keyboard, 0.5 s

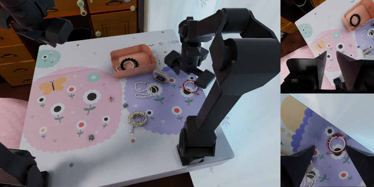R 184 531 428, 17 98 10, 69 -4 -72, 83. L -266 330 401, 2 98 20, 95 5 -31, 26. Camera 563, 0 83 56, 100 0 0

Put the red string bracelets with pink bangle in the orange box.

R> f7 w1 x55 L> z2
